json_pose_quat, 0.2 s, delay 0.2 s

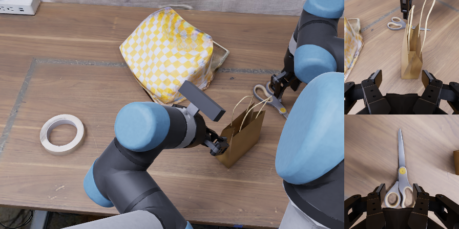R 649 -252 79, 0 0 -100, -55 84 0, 48. L 456 -39 165, 46 -44 -78, -69 -72 0, 68. Camera 54 16 847, 54 4 -84, 7 -100 0
{"right": {"position": [0.649, -0.252, 0.079], "rotation": [0.001, 0.285, -0.959, 0.001], "gripper": 0.048}, "left": {"position": [0.456, -0.039, 0.165], "rotation": [0.126, 0.875, -0.349, 0.311], "gripper": 0.068}}

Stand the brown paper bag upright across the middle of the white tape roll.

{"right": {"rotation": [0.000, 0.285, -0.959, 0.001]}, "left": {"position": [0.444, -0.063, 0.178], "rotation": [0.129, 0.872, -0.350, 0.316]}}
